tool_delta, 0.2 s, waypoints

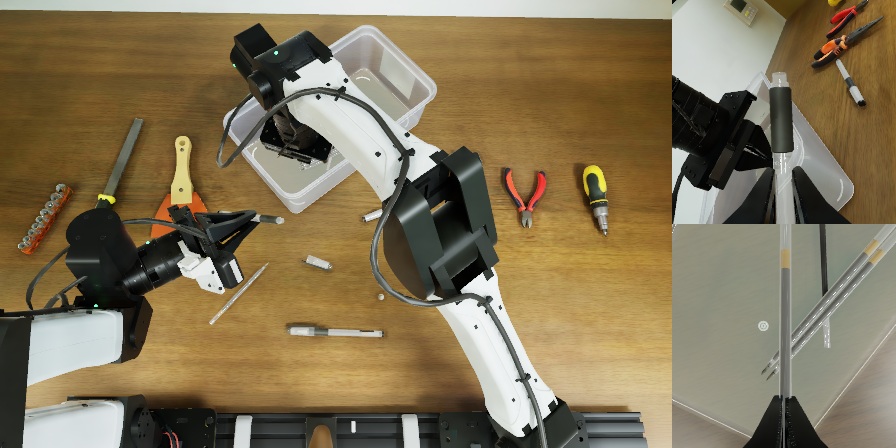R -38 678 379, 6 99 15, 95 -1 -32, 3. L -110 605 235, 84 15 51, 25 74 -62, 9. Camera 747, 1 93 36, 100 -1 0

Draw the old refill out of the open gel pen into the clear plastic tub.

R499492506500500500497 L500500500500500500491
